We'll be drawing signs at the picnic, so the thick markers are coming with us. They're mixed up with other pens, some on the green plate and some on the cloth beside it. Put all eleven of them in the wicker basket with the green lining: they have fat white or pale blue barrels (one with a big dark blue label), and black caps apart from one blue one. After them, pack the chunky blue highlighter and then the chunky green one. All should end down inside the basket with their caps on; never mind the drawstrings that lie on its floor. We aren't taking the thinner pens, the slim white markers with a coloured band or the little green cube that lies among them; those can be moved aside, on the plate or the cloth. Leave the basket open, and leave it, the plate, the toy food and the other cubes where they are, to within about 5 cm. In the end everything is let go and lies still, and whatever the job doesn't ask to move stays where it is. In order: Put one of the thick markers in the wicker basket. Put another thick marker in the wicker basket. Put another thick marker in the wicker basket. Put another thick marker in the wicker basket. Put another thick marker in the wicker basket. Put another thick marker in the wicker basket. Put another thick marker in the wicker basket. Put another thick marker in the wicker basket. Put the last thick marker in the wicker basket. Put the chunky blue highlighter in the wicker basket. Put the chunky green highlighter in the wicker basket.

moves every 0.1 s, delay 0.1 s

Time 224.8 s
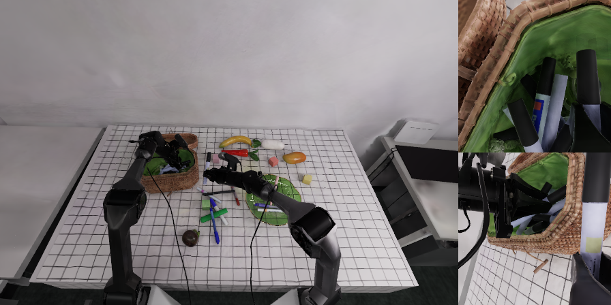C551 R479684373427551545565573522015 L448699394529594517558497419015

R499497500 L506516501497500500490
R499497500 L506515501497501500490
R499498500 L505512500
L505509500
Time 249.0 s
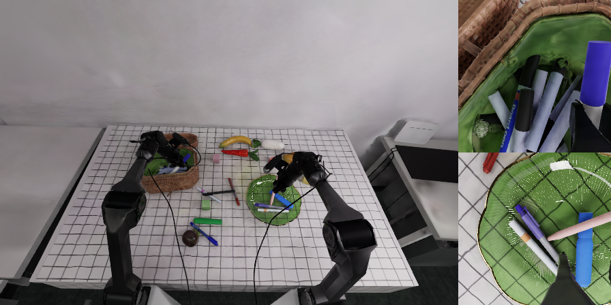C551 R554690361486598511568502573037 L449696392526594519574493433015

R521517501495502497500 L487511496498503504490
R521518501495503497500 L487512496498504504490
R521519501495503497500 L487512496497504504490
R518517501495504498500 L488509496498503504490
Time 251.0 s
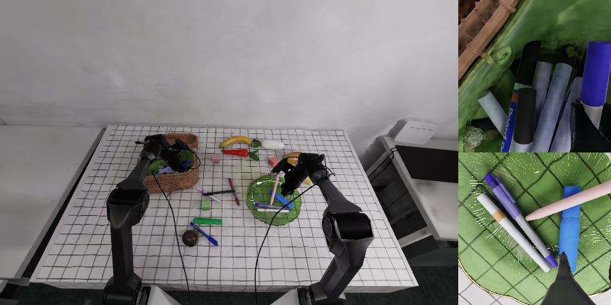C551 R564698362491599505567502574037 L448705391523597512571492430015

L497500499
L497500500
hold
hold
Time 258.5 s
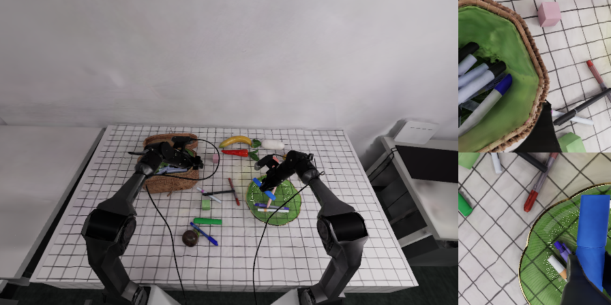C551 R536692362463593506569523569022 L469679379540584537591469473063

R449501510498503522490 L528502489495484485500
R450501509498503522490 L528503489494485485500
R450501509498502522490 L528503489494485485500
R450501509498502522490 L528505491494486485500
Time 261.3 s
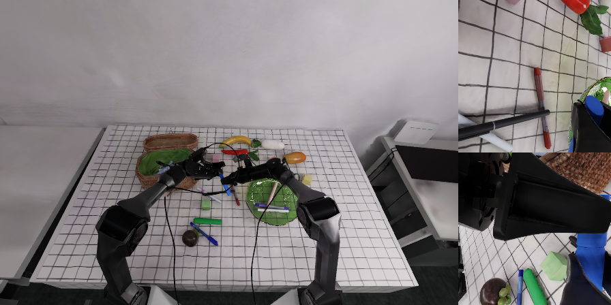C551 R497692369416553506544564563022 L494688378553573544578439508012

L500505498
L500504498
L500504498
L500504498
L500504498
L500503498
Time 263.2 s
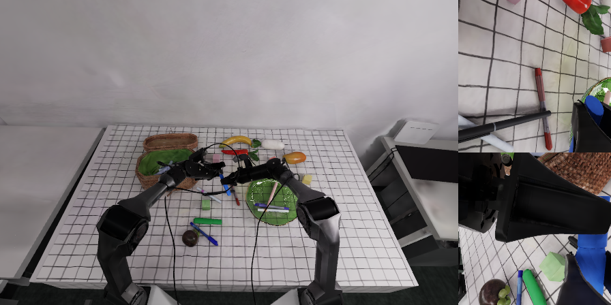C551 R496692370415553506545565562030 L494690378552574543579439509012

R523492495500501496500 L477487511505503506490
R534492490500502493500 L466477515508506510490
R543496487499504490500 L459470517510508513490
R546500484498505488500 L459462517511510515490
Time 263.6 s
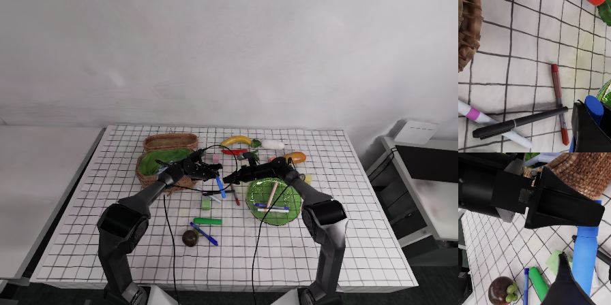C551 R501686368416553508546564562037 L488692378549578539583445505012

R546501482498505487500 L462456515511512515490
R545501481498506487506 L464451515511513515490
R545502480498507487506 L465449514511513516490
R545502480499507487505 L465449514511513516490
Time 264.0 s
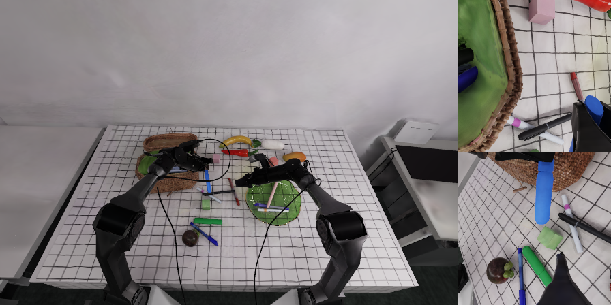C551 R514682362422561513556559558041 L478684382542583537591459490012

R545502480499507486500 L465453515510514516490
R546502481499508486500 L463460516510514517490
R546502481499508486500 L462467517510515518490
R546503481499509486500 L460475518511516518490
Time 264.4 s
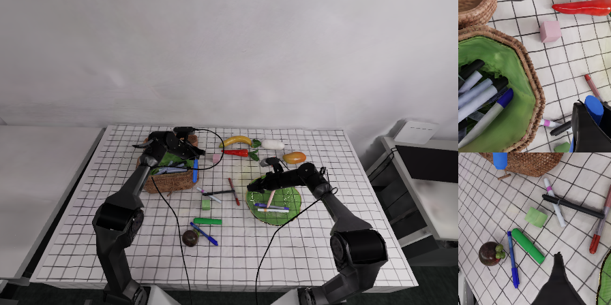C551 R526678355430569519566552553044 L468672387534586538593476472012

R546502480499509486500 L459481519511516518490
R541503483499508488500 L458491520510516518490
R536505485499506489500 L458498519509516519490
R528506489499505491500 L460506517507515518490
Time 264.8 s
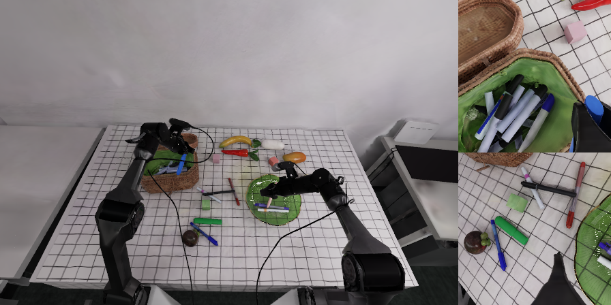C551 R538675348440576525576545548044 L457671393526589538588495453012

R523507492498504493500 L462511515505515516490
R520508494498504494500 L464515513503513514490
R519508494498503494500 L465517511502512513490
R519508494499503494500 L467519510501511513490
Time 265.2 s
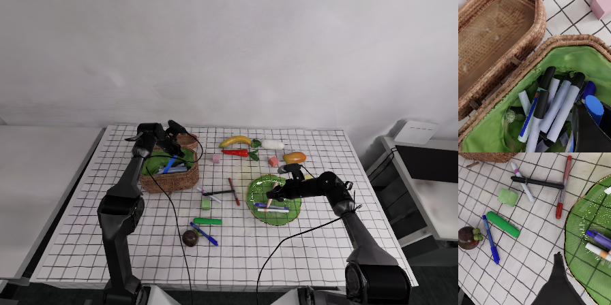C551 R542674346444578527579541545044 L447679396518592535578508438012

R519507494499503493500 L468520510500511512490
R519507494499503493500 L470523510499510511490
R519507494499503494500 L472522510499509510490
R516508495498503495500 L478510509501506507490
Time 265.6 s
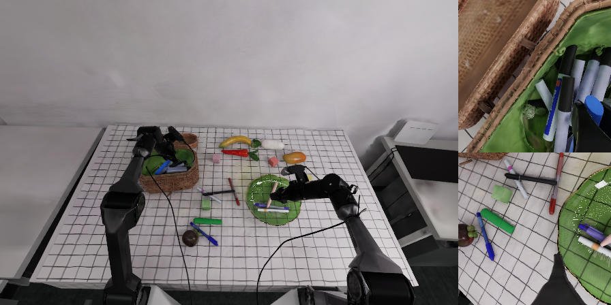C551 R546674344447579529581539544044 L439691397511595528568513428012

R513509497498502496500 L481504510502505505490
R511509499498502496500 L483502510503504505490
R510509499498501496500 L486496509504503504490
R509509499498501496500 L487495508503502503490
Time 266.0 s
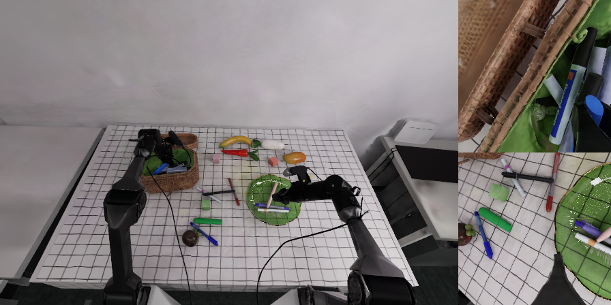C551 R547673343447580529582538543044 L435698398509597524563513423012

R509509499499501496500 L488495509504501503490
R507508500499501497500 L488496509504501503490
R505505501 L488497509504501503490
R503502501 L490494509504501502490
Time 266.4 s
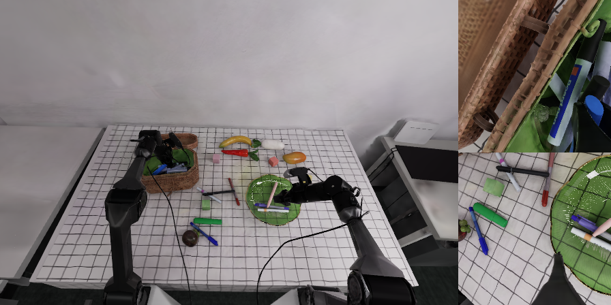C551 R549675342450582528583537542044 L434701399507597522561513422012

R501501501 L490493510505500502490
L490492510505500502490
L490491510505500502490
L490493510505500502490
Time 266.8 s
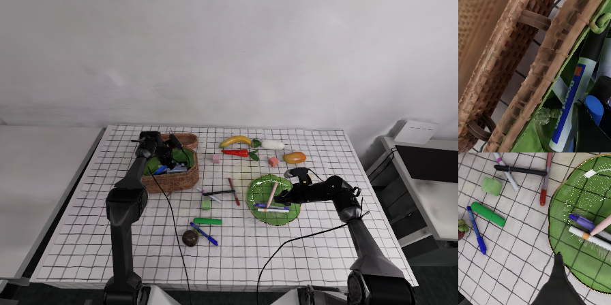C551 R549675342450582528583536542044 L433704399507598521560512421012

L491495510505500501490
L492495510505499501490
L492495509505499501490
L493494508505499501490
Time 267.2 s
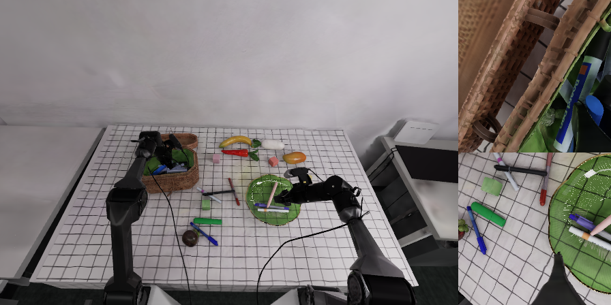C551 R549675342450582528583536542044 L433704400507597522559514421012

L493494507504500501490
L494494506504500501490
L494494505503499501490
L494494505503499501490
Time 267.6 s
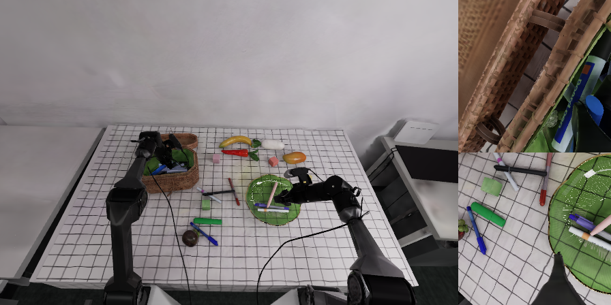C551 R549675342450582528583536542044 L432704401507597523559515421012

L495494504
L497495503
L498495503
L499495502
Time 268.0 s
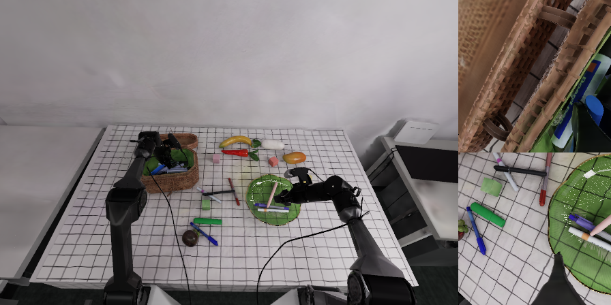C551 R549675342450582528583536542044 L431704401506597524560516421012

L500496501
L500497501
L500497500
L500498500
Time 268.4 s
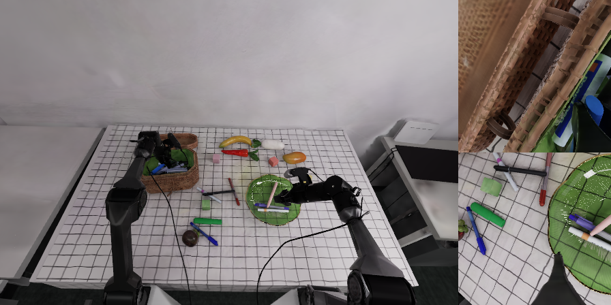C551 R549676342450582528583536542044 L431703402506597525560517422011

hold
hold
L500499500500500500518
L500500500500500500518
L503487495501501500513
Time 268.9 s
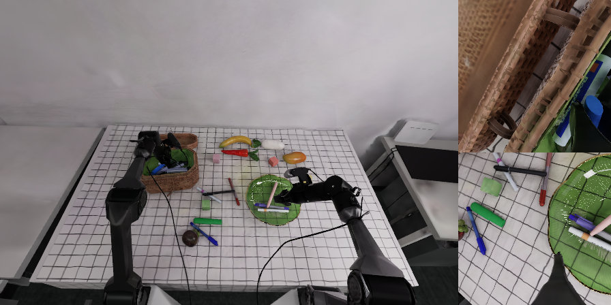C551 R549676342450582528583536542044 L431703402506597525560517422021

L506474490
L511467483501504500500
L515467476500506501500
L520473471499508501500
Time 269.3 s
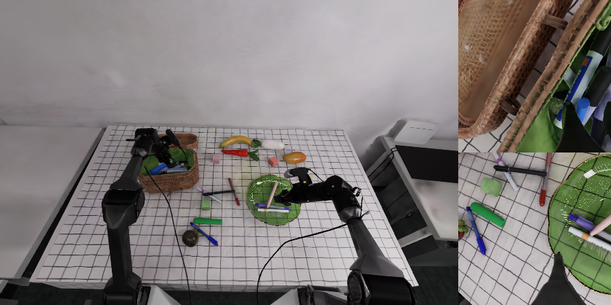C551 R549676342450582528583536542044 L431695400506596528559520422028

L525478469499509501500
L527482467498510501506
L528484467498510502506
L529488466498511502506
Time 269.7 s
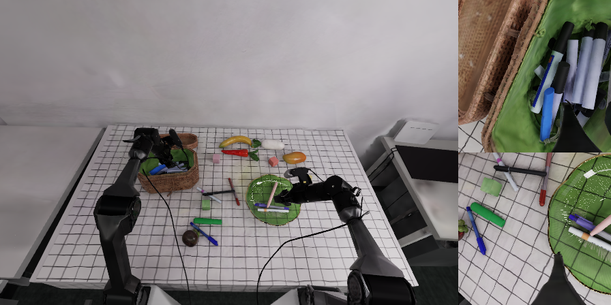C551 R549676342450582528583536542044 L438685391507596529552521417032

L529492465497511502500
L530497464496512503505
L530501464495512503500
L530505464495512503500
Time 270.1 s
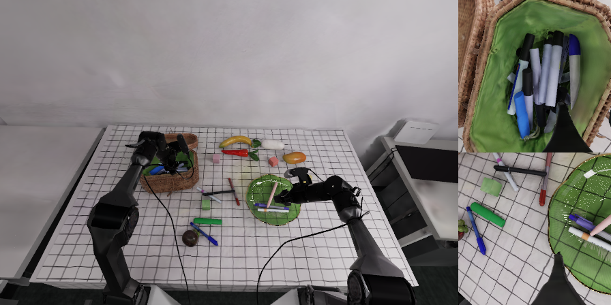C551 R549676342450582528583536542044 L447681380508596527541521411039

L530508463494512503500
L530510464494512504500
L530512465494512504500
L530513465493512504500
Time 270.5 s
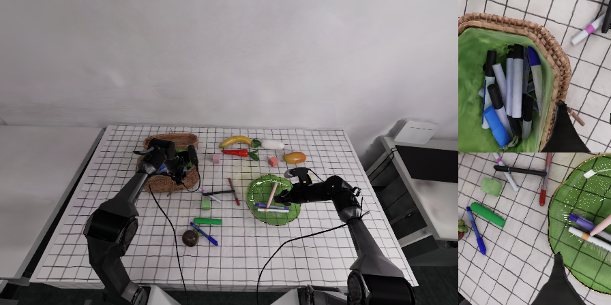C551 R549676342450582528583536542044 L456683369508597521529518406040

L529514465493511503500
L528516464493511503500
L528517464493511503500
L528517465493511503500
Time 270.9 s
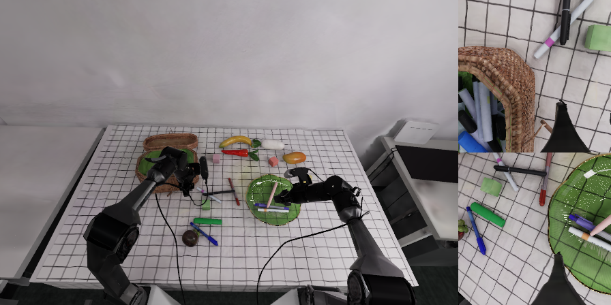C551 R549676342450582528583536542044 L465687358507599515515513402040

L528518466493510503500
L528518467493509503500
L526518469493508503500
L518514477494505503500
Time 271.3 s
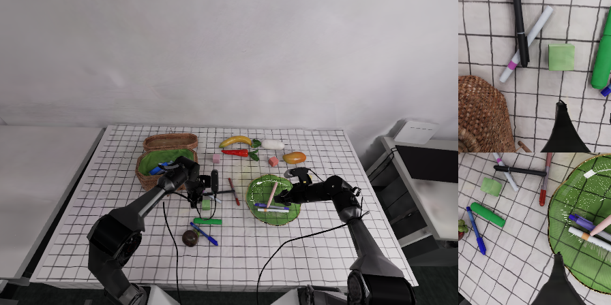C551 R549676342450582528583536542044 L474691348506600508503507400040

L514514481494504503500
L512516482494503503500
L508515485494502503500
L507515486494501503500
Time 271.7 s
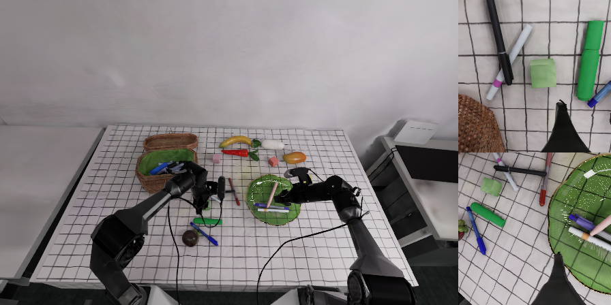C551 R549676342450582528583536542044 L479693343505600505498505400040

L506514487495501503500
L507514487495501503500
L507515486495501503500
L506515487495501503500
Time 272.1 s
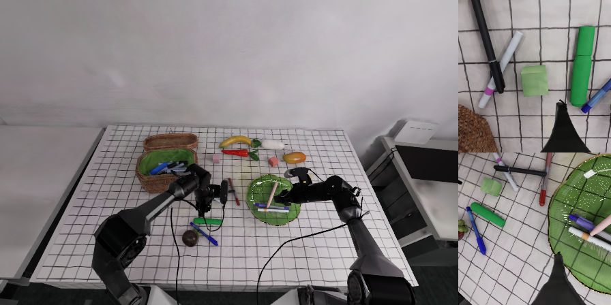C551 R549676342450582528583536542044 L481695341504600503496503400040

L505515488495501503500
L504514489495500503500
L504514490496500502500
L504515489496500502500
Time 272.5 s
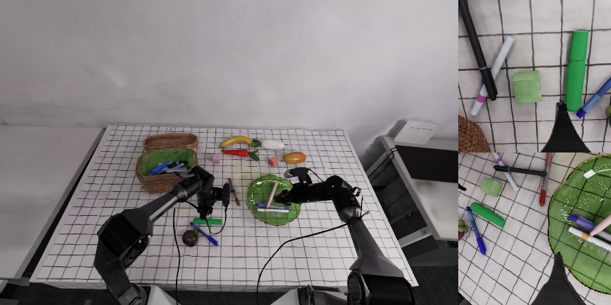C551 R549676342450582528583536542044 L482697339503600501495501400040

L504514490496500502500
L504512492497499502500
L503510493497499502500
L502509494497499501500
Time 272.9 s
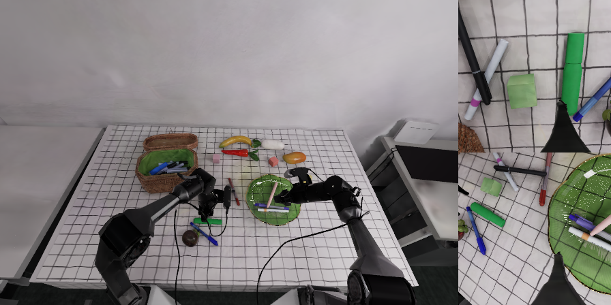C551 R549676342450582528583536542044 L483698338502600500495500400040

L501509494497500502500
L501509495497500502500
L501509495497500501500
L500507495
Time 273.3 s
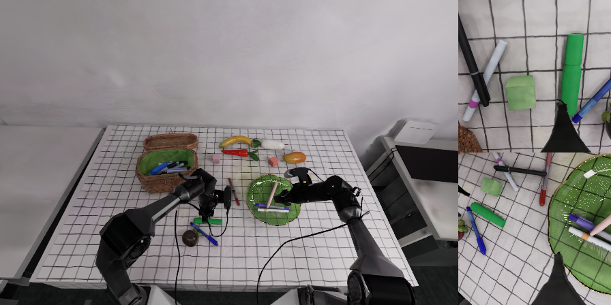C551 R549676342450582528583536542044 L483699338501600500495500400040

L500504496
L502502498
L502500499
hold
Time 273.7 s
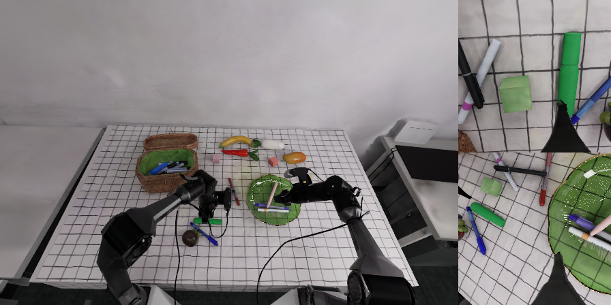C551 R549676342450582528583536542044 L483701337500600498495498400040

hold
hold
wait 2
L500511501
L501523501
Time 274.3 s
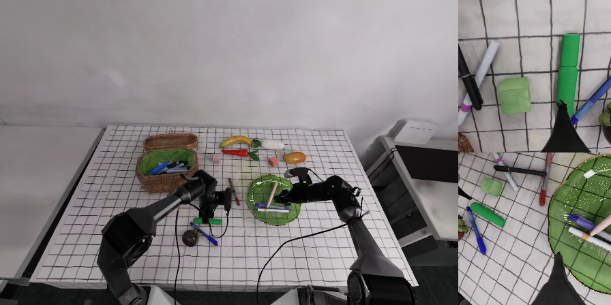C551 R549676342450582528583536542044 L483701336501600498495498400040

L501534500499500500500
L500539500
L500538500
L500535500
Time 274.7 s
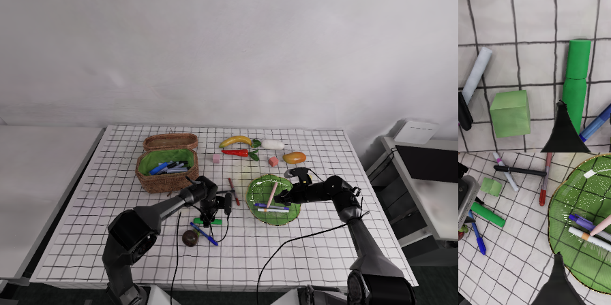C551 R549676342450582528583536542044 L484711336501600497495497400040

L500526500
L499519500
L499511500
L499506500
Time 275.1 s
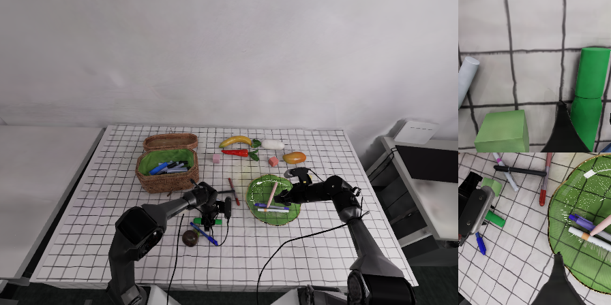C551 R549676342450582528583536542044 L484719336501600497496497400040

L499503500
L499502499
L498502499
hold
hold
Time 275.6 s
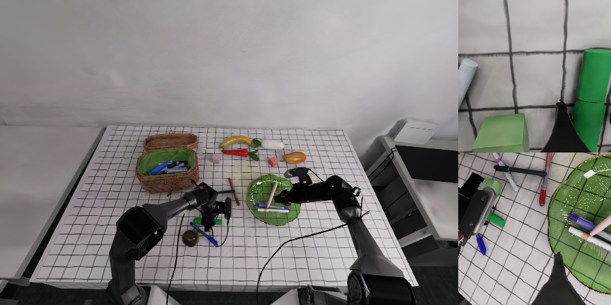C551 R549676342450582528583536542044 L484720336501600497496497400040

hold
L499500500500500500467
L500500500500499500467
L500499501500499500481
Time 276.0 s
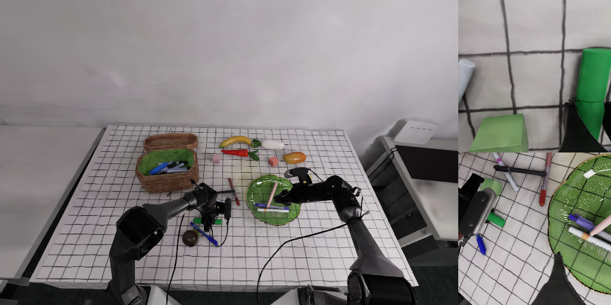C551 R549676342450582528583536542044 L484720336501600497495497400024

L500499501500499500486
L500500500500500500486
L500500500500500500486
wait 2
L499490501
L499481500
L498466502
L497452504
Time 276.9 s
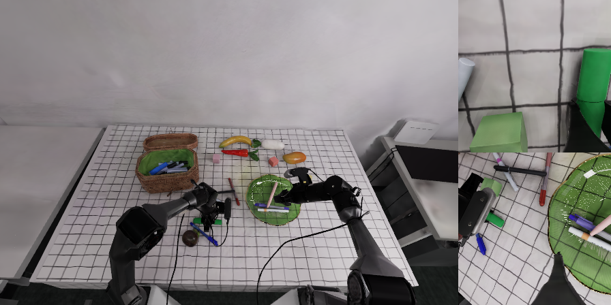C551 R549676342450582528583536542044 L483719336500600496495496400022

L494449508
L490453510
L491468507
L494482503
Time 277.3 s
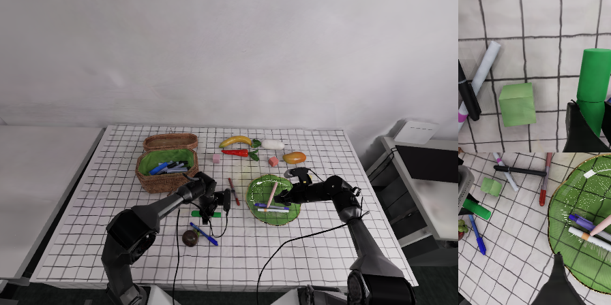C551 R549676342450582528583536542044 L482706338501600496496497400022

L497490501
L499492501
L500492501
L500492501
